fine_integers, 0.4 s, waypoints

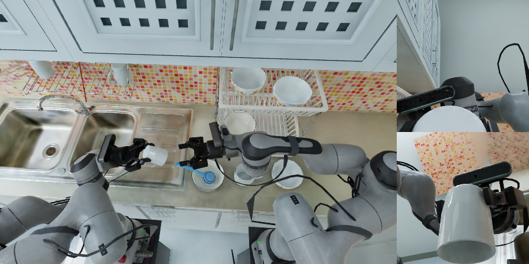R 274 99 290, -21 98 -7, 93 18 -31, 88. L 271 210 307, -6 -89 45, -100 5 -3, 59. Camera -114 -17 1105, 52 5 -85, 7 -100 -2
27408,9866,28960,-12658,-11356,-7929,8840,27085,20966,30729,8121,-8954,13642,5903

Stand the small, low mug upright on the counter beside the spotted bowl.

26737,10835,29500,-13211,-11224,-7506,8795,25636,20922,31589,7568,-8753,13365,1881
